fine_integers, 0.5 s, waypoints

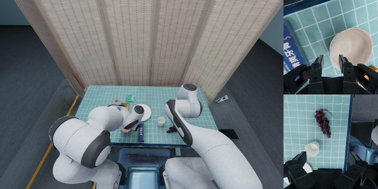R 326 -243 296, -2 0 -100, -100 -1 2, 85. L 345 91 90, 7 21 -98, 34 91 22, 32. Camera -74 3 1061, 62 1 -78, 1 -100 0
32570,-24294,29552,22189,-22070,-160,8495,34549,9104,9003,5441,30379,3404,3177

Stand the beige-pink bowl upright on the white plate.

32566,-24295,29548,22189,-22068,-161,8500,34140,9726,8553,5505,30336,3180,3160
